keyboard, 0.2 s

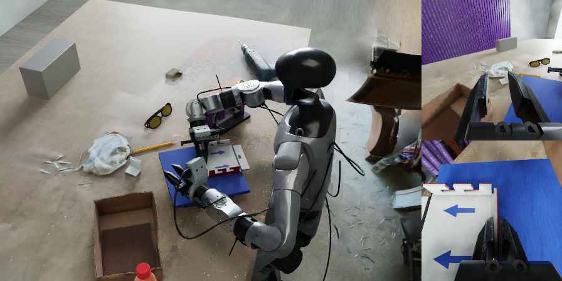R -16 970 993, 16 68 -72, -98 1 -21, 5. L -106 871 861, -74 -5 67, 66 15 74, 24. Camera 1047, 0 66 75, 100 0 0

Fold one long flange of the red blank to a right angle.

R> z15 L> x1
